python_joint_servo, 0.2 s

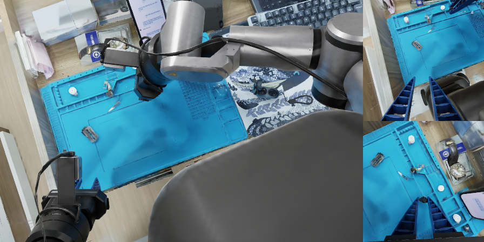R joints -56 -32 62 -83 125 -60 89, 409 4 50, 18 33 -93, 88 -48 0, 19. L joints 27 38 -15 -146 -160 -67 -99, 230 197 96, 49 -21 -85, -37 -93 2, 30. Camera 140 16 884, 17 -7 -98, -40 -92 0
right.servo_j([-0.980, -0.552, 1.085, -1.443, 2.181, -1.039, 1.553])
right.gripper.move(0.019)
left.servo_j([0.471, 0.659, -0.263, -2.552, -2.795, -1.169, -1.732])
left.gripper.move(0.030)

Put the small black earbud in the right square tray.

right.servo_j([-0.919, -0.696, 1.036, -1.509, 2.165, -1.019, 1.588])
right.gripper.move(0.000)
left.servo_j([0.119, 0.569, -0.322, -2.514, -2.839, -1.535, -1.928])
left.gripper.move(0.029)
